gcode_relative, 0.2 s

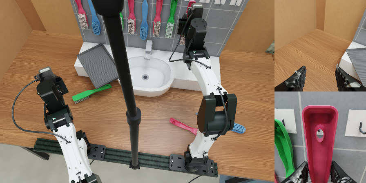R 545 -160 403, 100 8 1, 8 -100 1, 26. L 213 395 285, 79 55 -26, 57 -82 0, 45. Camera -210 -34 981, 51 7 -86, 13 -99 0

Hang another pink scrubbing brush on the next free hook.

T1 G91 G1 X4.7 Y1.0 Z0.4 A0.0 B0.0 C0.0 S21.2
T2 G91 G1 X0.0 Y0.0 Z0.0 A0.0 B0.0 C0.0 S45.5
